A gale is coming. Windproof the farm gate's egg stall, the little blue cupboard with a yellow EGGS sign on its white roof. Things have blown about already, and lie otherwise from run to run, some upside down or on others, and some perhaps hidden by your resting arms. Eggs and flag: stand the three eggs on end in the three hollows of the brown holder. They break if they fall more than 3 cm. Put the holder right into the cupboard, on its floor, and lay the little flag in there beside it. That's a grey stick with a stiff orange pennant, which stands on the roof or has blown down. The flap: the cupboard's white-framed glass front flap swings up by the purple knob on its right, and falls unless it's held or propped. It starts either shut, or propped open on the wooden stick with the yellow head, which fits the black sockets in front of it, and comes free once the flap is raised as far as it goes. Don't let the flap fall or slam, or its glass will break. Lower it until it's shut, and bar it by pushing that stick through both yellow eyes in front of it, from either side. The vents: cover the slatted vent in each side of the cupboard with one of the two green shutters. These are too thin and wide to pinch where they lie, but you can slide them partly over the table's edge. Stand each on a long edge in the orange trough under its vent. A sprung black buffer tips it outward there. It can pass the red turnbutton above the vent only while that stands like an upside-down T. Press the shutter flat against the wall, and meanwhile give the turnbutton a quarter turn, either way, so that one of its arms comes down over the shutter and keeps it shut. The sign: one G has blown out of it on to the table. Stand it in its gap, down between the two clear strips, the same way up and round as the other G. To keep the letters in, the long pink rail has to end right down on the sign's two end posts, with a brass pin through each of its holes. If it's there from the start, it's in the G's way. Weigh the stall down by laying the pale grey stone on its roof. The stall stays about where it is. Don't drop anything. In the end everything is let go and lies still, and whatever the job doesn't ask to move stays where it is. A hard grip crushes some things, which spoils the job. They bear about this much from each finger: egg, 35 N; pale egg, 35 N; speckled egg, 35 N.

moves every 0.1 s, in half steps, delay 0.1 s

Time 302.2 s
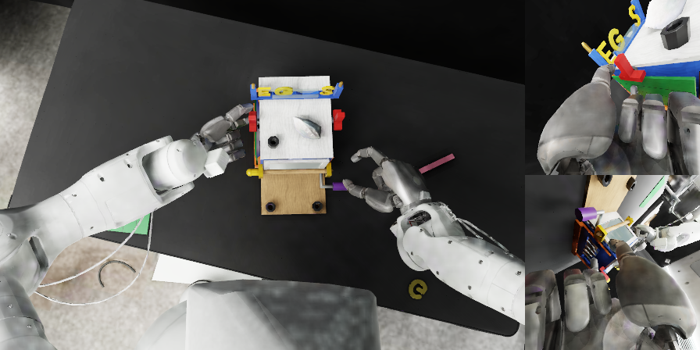C581 R543727286432569525462497407041e602636215 L488723315586502551504599490053e398657242

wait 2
L502500500
L506500499502500498500
L504500500
L504498500
L506498501500500498500
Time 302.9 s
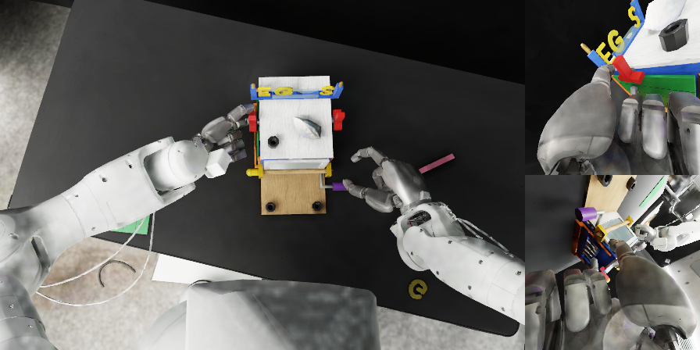C581 R543727286432569525462497407041e602636215 L489723315586501551505599490053e398657242

L504500502
L500500500
hold
hold
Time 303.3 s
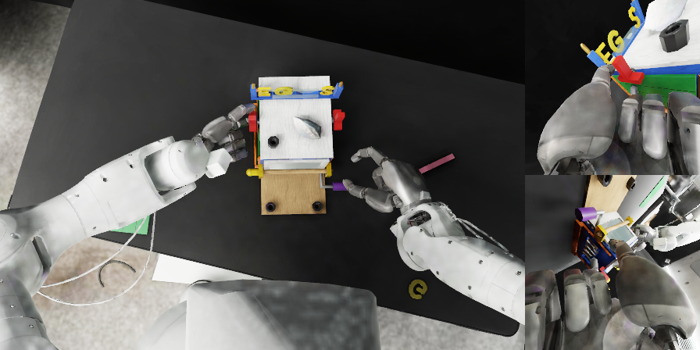C581 R543727286432569525462497407041e602636215 L489723316586500551506599490053e398657242

hold
L502498496510500499500
L501496494520500498500
L501498492522502500500
L501498492520502500500
L501498492518502498505
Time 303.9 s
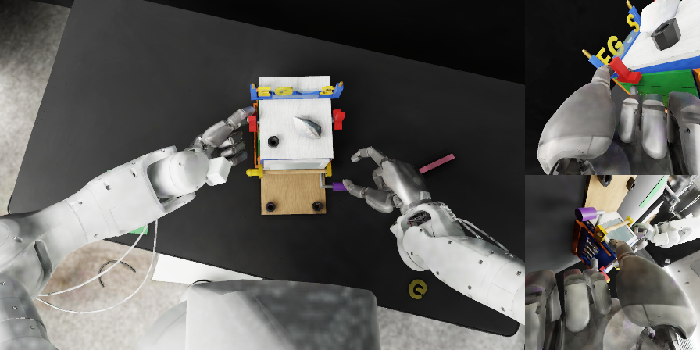C581 R543727286432569525462497407041e602636215 L489722314586493550506600504053e398659241

L503500490518504500505
L503502490520504500500
L503502490522504500500
L503502488524504502500
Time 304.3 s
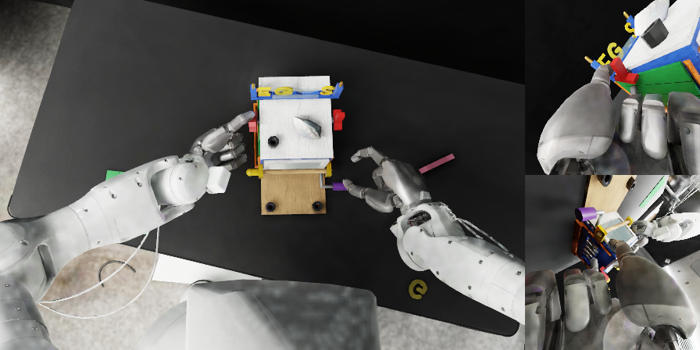C581 R543727286432569525462497407041e602636215 L489722313587485546506598519055e399661240

L503504488524504502500
L501506490524502504500
L501508490523502506500
L501508490521502506500
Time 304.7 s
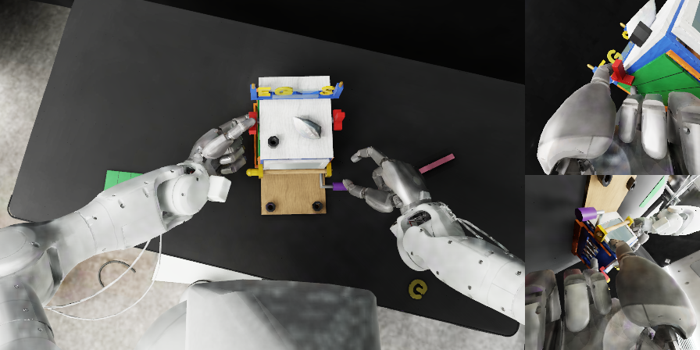C581 R543727286432569525462497407041e602636215 L489723311589479541504593537055e401663238

L499508492523502506500
L499508492521500506500
L499508494519500506500
L498510496519500506500e512522481
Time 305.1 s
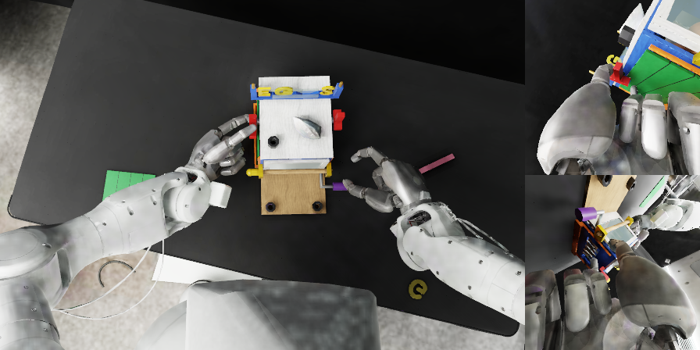C581 R543727286432569525462497407041e602636215 L489724309590477537501585552055e403666237

L498508498517500506500e511524475
L498508496506500503500
L498504498
L486500499
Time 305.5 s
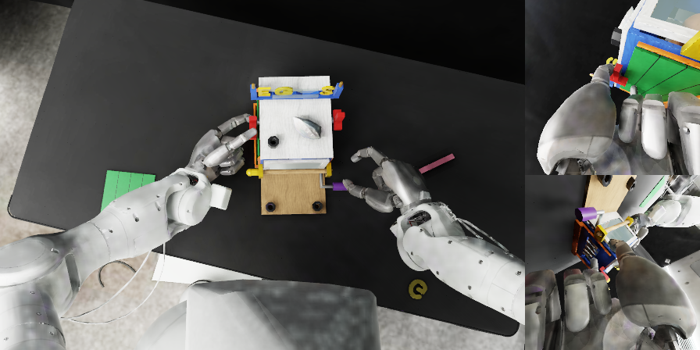C581 R543727286432569525462497407041e602636215 L489726309591476534499581559055e405669235

L474496501
L482496502
L482496500
L474494501e484502478
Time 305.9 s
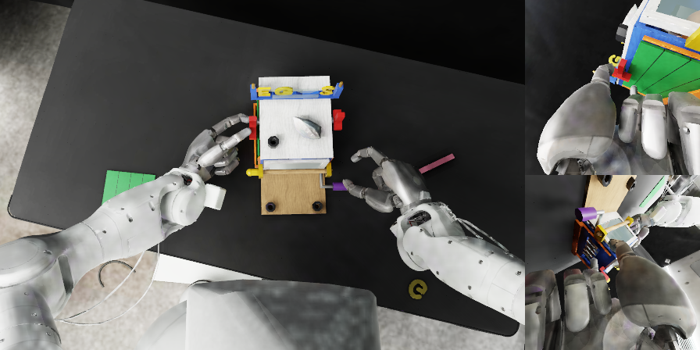C581 R543727286432569525462497407041e602636215 L486725309591476534499581559055e403668234

L470492501e481504474
L472496497
L472494499
L474494501
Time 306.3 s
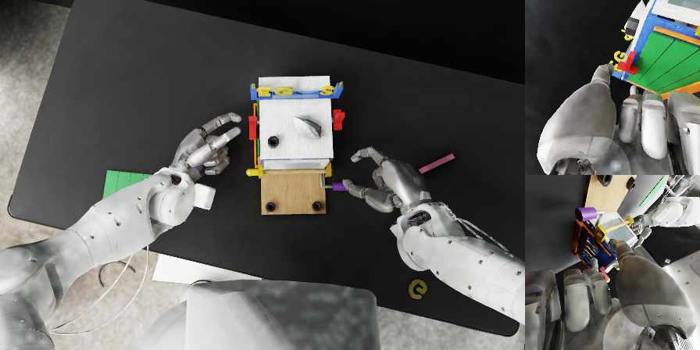C581 R543727286432569525462497407041e602636215 L480723309591476534499581559055e399667230

L466480499
L460464500e462480478
L456462500e461478476
L455466497
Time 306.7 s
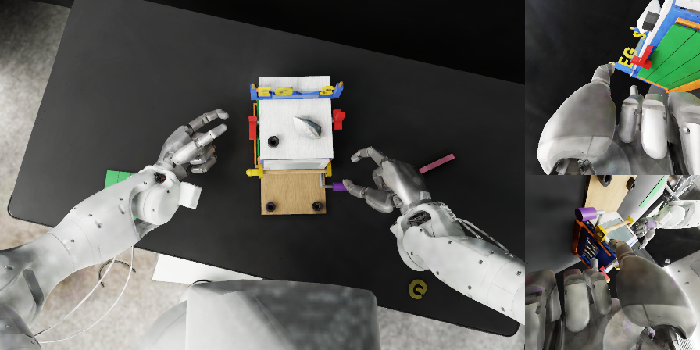C581 R543727286432569525462497407041e602636215 L473717309591476534499580559055e393663228

L472482501
L492498501
hold
hold
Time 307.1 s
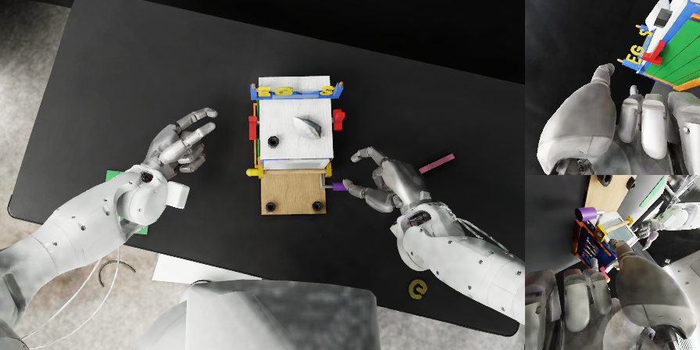C581 R543727286432569525462497407041e602636215 L469713309591476534499580559055e389660226

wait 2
L498502498e500502498
L501506494500502504500e499502494
L505512487503504508500e499504490
L506518479503506512500e498508484
L505522473502506516500e498508478
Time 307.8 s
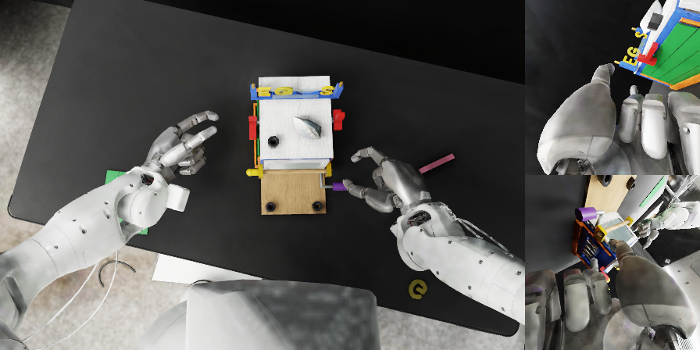C581 R543727286432569525462497407041e602636215 L470715306593480532497580560055e389661225

L503528470502508518500e497508474
L501532466504508522500e497510472
L494536464505508526500e497510466
L488540465505508528500e496510462
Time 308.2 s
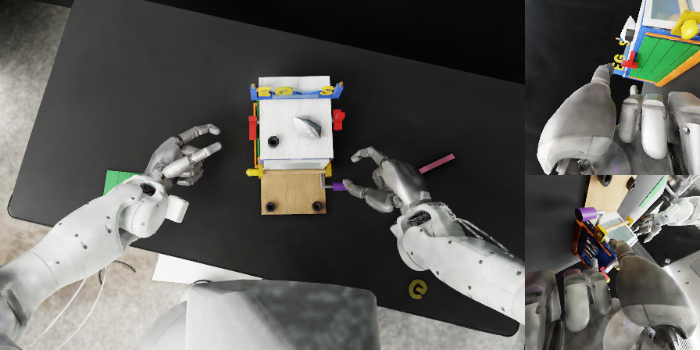C581 R543727286432569525462497407041e602636215 L470721300596494526488576563055e388662219

L482544464507504531500e498510460
L474546464507504533500e496508458
L465546467506504536500e496504456
L457544470508500537500e495502452
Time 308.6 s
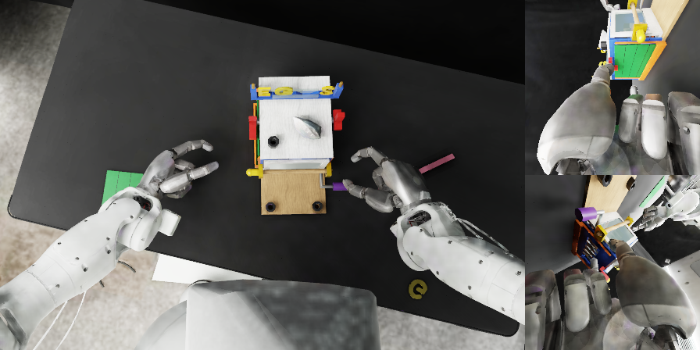C581 R543727286432569525462497407041e602636215 L465731293596517522473568568055e387664210

L447542471508498539500e497500450
L439540472508498539500e495498450
L431538475508496541500e497496450
L425532477508494541500e497494452
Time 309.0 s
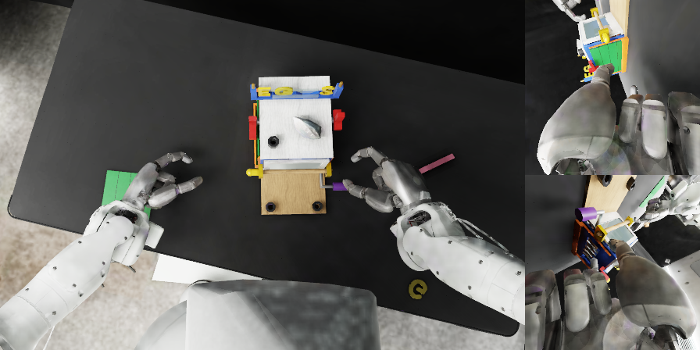C581 R543727286432569525462497407041e602636215 L453739287586544525453551572055e386664200

L421526478508494539500e497490454
L418520480508494539500e498490456
L418512482510494537500e498488458
L422508482510494535500e498486462
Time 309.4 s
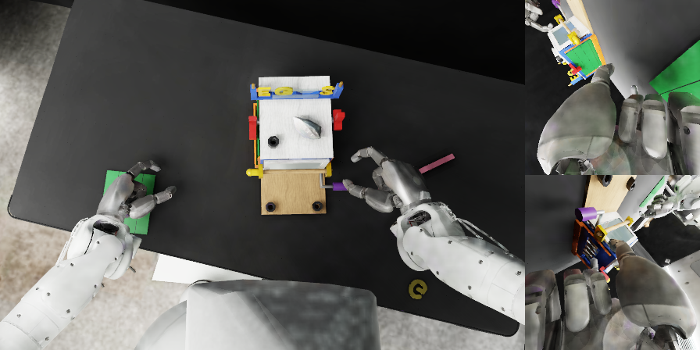C581 R543727286432569525462497407041e602636215 L436744283568566532438529573055e386662190

L428504483507494531500e499486466
L436498484507494527500e499488470
L444496488506496523500e499488474
L455496491504496520500e500490480
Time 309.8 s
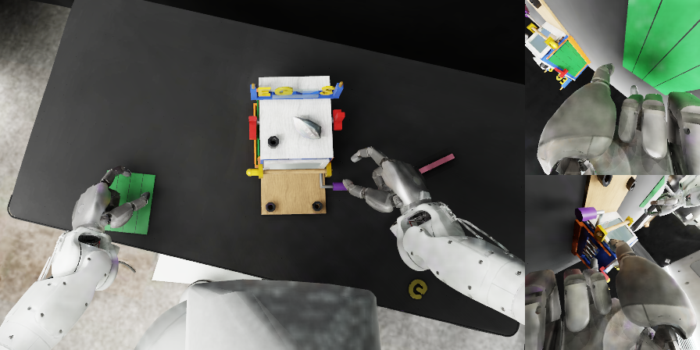C581 R543727286432569525462497407041e602636215 L421744280550578539430509571055e385660183

L467496491503498514500e501492486
L481498494503500508500e499496492
L492500499e500498496
hold
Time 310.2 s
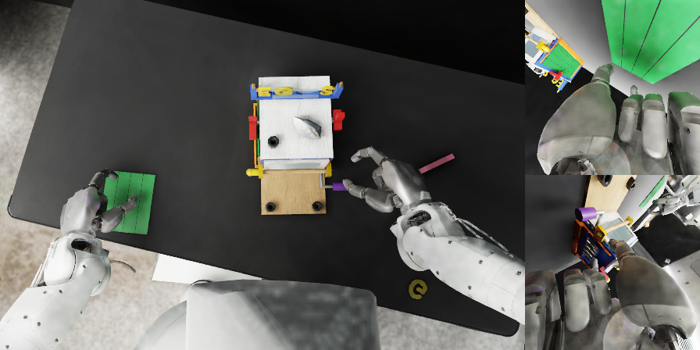C581 R543727286432569525462497407041e602636215 L415744279542581541429501571055e385658181

hold
hold
hold
L500502500500500500460
L500504500500500500460
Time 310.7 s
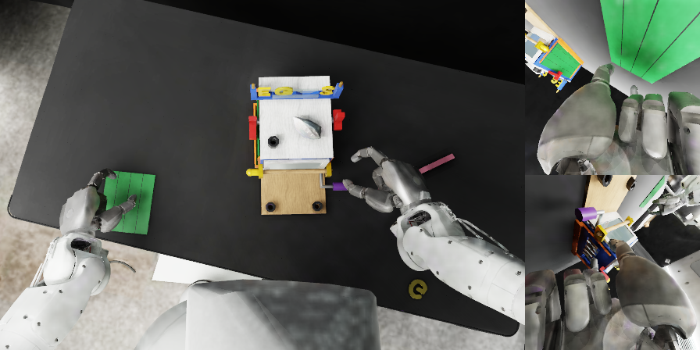C581 R543727286432569525462497407041e602636215 L414744279542581542429501570043e385658181

L500506500500500500482
L500508500
L500506500
L500506500
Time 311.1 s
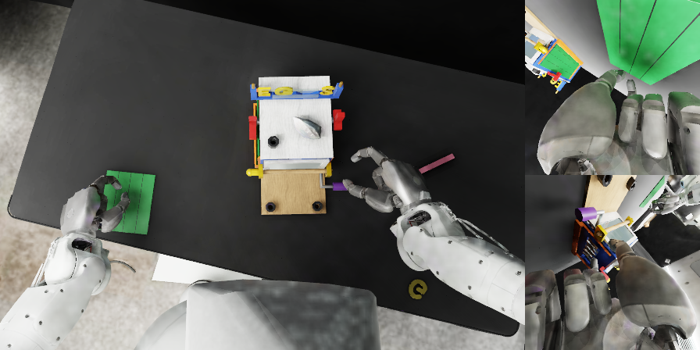C581 R543727286432569525462497407041e602636215 L414745279542581542429501570011e386659181

L500506500
L500506500
L500506500
L500506500
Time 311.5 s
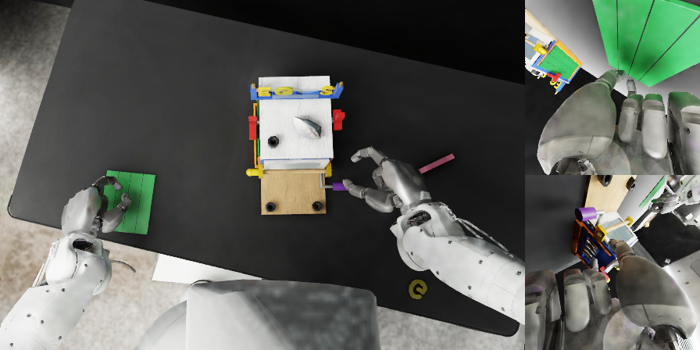C581 R543727286432569525462497407041e602636215 L414746279542581541429501570011e386660181

L500506500
L500506500
L500506500
L500506500
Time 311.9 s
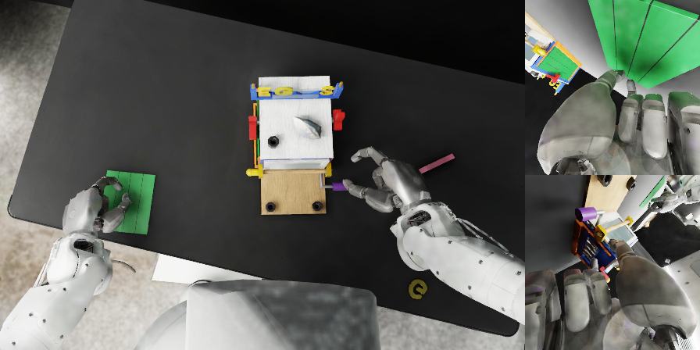C581 R543727286432569525462497407041e602636215 L414748279542581541429501570011e387661181

L500506502
L502506502
L502506500
L500506500
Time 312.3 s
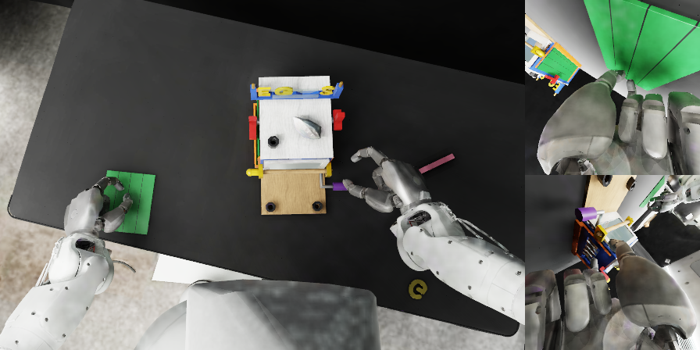C581 R543727286432569525462497407041e602636215 L414749279542581541429501570011e388662182

hold
L500504500
L500504500
L500504500
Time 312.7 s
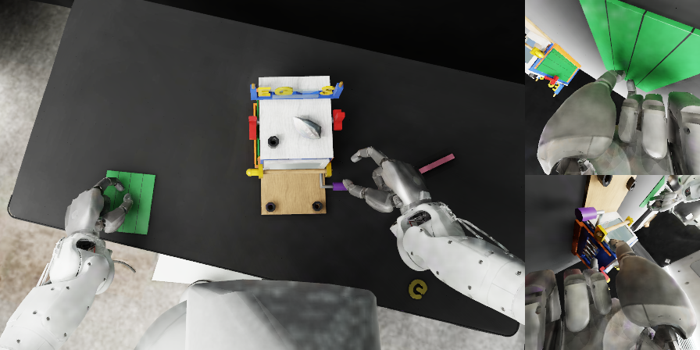C581 R543727286432569525462497407041e602636215 L414750279542581541429501570011e388662182

L500504500
L500504500
L500506500
L500506500
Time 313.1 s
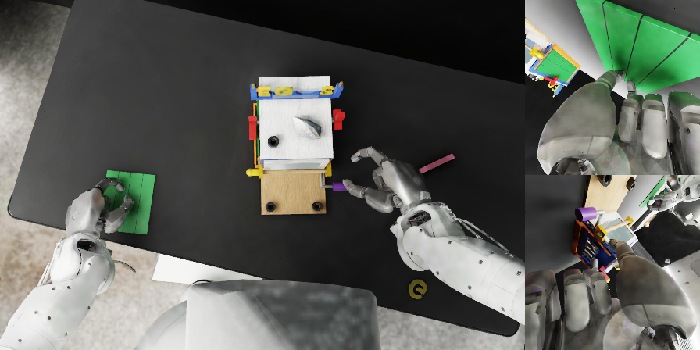C581 R543727286432569525462497407041e602636215 L414751279542581542429501570011e389663182

L500500500
L500500500
hold
hold
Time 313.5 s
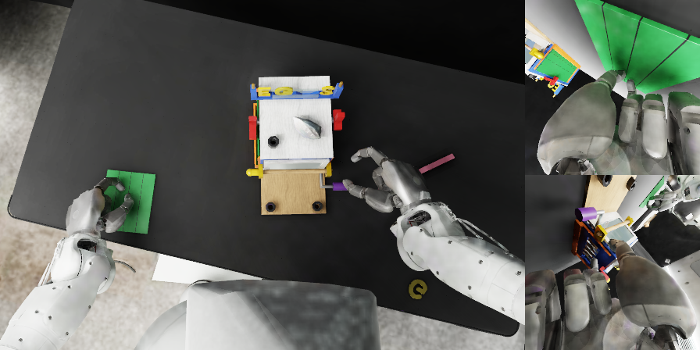C581 R543727286432569525462497407041e602636215 L414751279542581542429501570011e389663182

L500502496
L499504494
L499504490
L499504486
L501504486
L501504486
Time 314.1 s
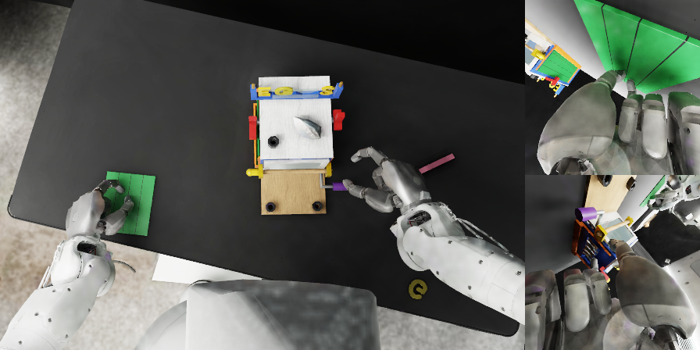C581 R543727286432569525462497407041e602636215 L414751277542580542429500570011e389662181

L500506478
L499506470
L498506478
L498506476
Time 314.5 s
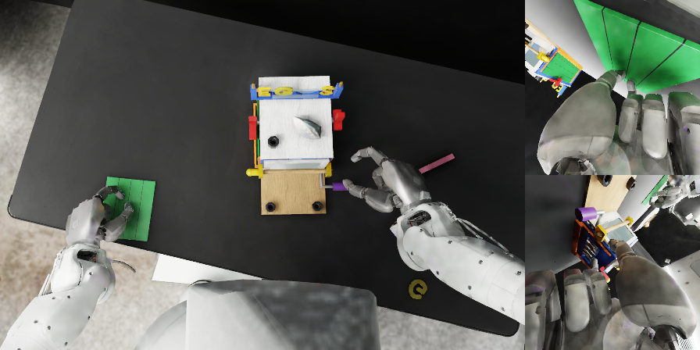C581 R543727286432569525462497407041e602636215 L415751274542580543429500571011e388661179

L499504470
L500506476
L500506478
L499504470
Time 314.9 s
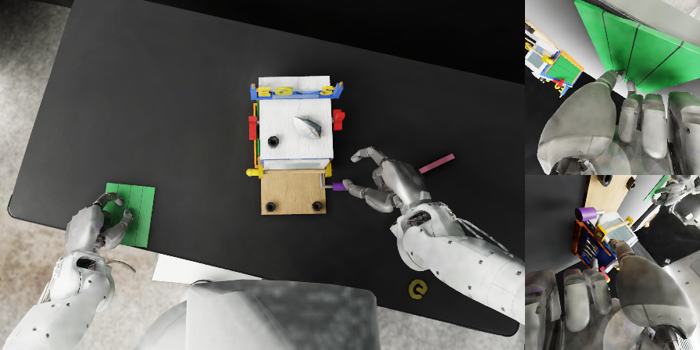C581 R543727286432569525462497407041e602636215 L414751270542580543429500570011e388660177

L498506476
L498506480
L499504474
L500506476
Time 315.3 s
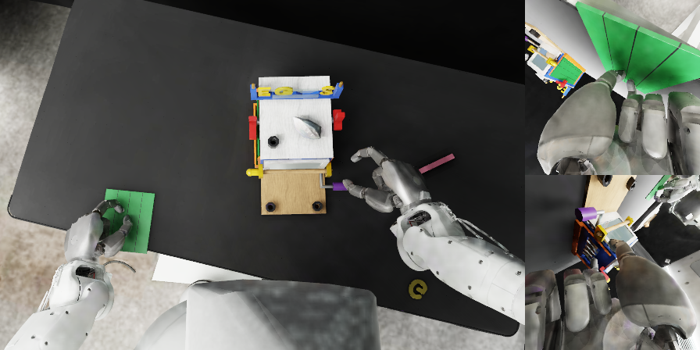C581 R543727286432569525462497407041e602636215 L414751265542580543429500570011e388658175

L499500486
L499494492
L500460496
L498430500
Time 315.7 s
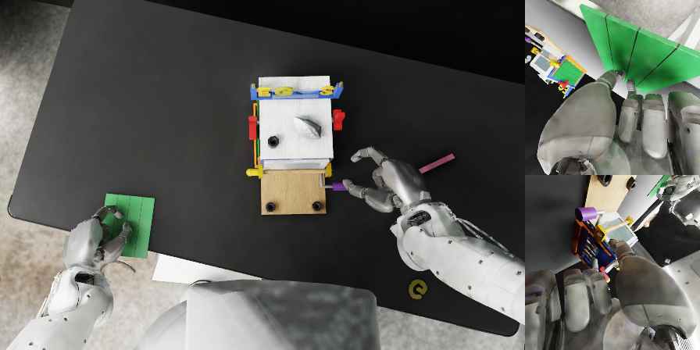C581 R543727286432569525462497407041e602636215 L414749263542581542429501570011e387656173

L498460498
L500494496
hold
hold
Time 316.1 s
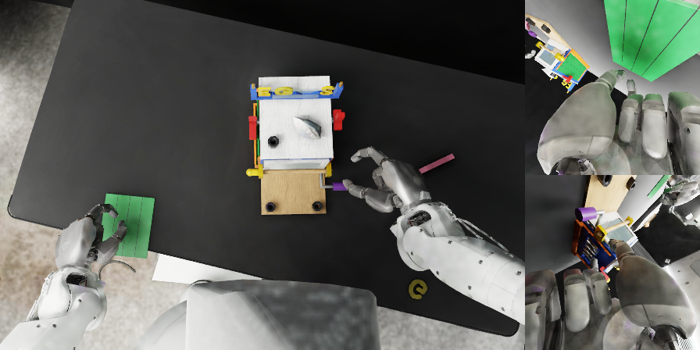C581 R543727286432569525462497407041e602636215 L414742263542581542429501570011e384650172

hold
L491506491496502498500e496494500
L469520469483510494500e482476506
L444524445473516487500e469454513
L433512438468516479500e462442520
L438494446471512475500e464442524
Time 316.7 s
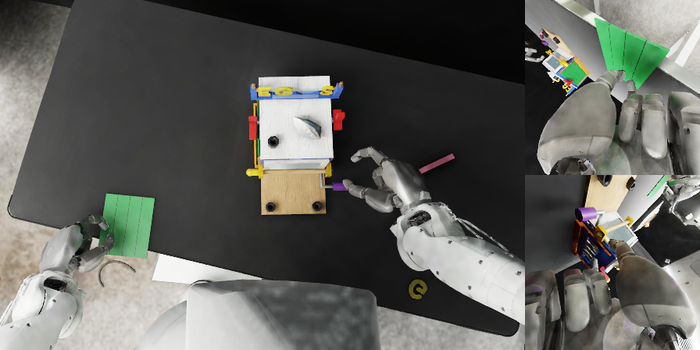C581 R543727286432569525462497407041e602636215 L406745254552582525436518574011e380644173

L450478465479508476500e472450525
L470480483488504483500e484468518
L489492495497502494500e495488507
hold
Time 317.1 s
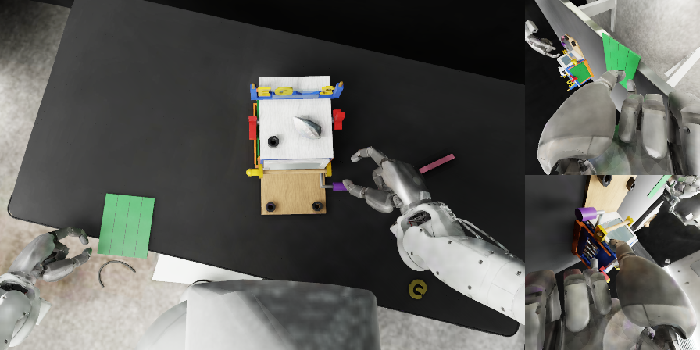C581 R543727286432569525462497407041e602636215 L397742248564576512443536574011e374635177

hold
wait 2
L496504498498496498500e500502500
L485514493489488493500e504508498
L472528485479478488500e508516495
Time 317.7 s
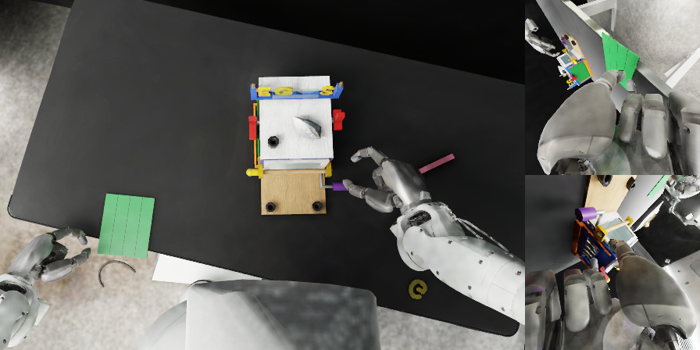C581 R543727286432569525462497407041e602636215 L396743247565575512442538572011e375636177

L466538479472468481500e510524497
L467544475467460473500e512532497
L475544472466456465500e516536496
L487538471467454457500e518540498
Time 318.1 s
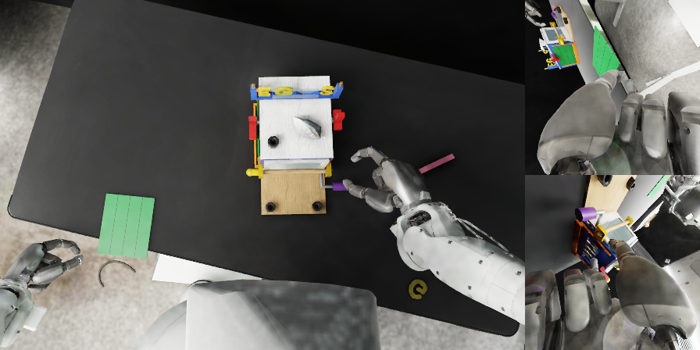C581 R543727286432569525462497407041e602636215 L390750243572568514435559549011e376640177

L498530478469456453500e520542502
L507522485475458448500e521544504
L516510494482460446500e523544508
L518500502489464447500e523542508
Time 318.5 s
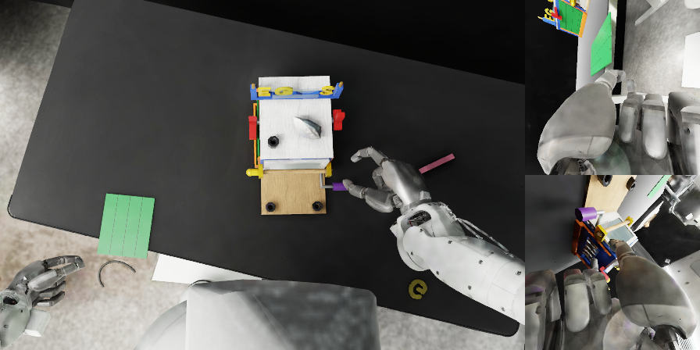C581 R543727286432569525462497407041e602636215 L389757238587539531457590508011e381650177

L519492510495470450500e523538510
L517488512500476456500e521534512
L513486513503480466500e517528510
L507488511504486476500e513520507
